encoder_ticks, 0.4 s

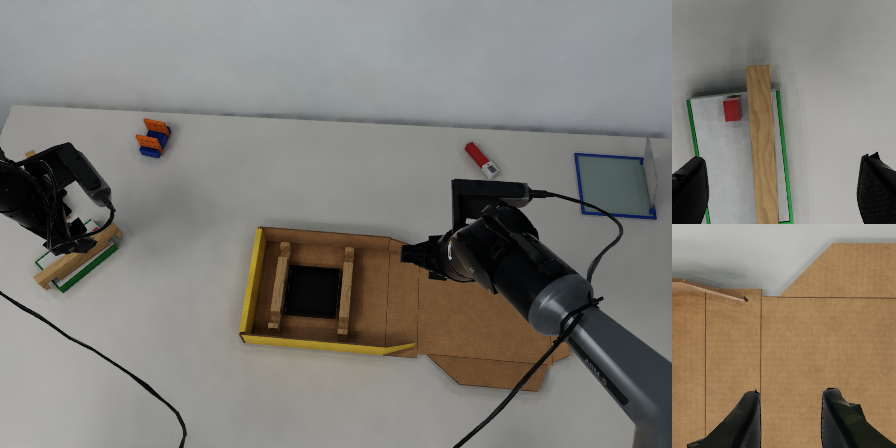R joints 29 90 -60 -13 47 36, 320 -163 133, 33 1 -95, 1 -100 -1, 25. L joints 18 102 -73 -14 61 68, 347 358 112, 11 -14 -98, -71 -70 2, 64. Camera 14 -31 821, 45 3 -89, 6 -100 0
2376,3071,1364,1901,2583,2456,25,2253,3211,1221,1891,2745,2826,64

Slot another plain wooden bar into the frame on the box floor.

2376,3071,1364,1901,2583,2456,26,2279,3193,1232,1898,2744,2829,63
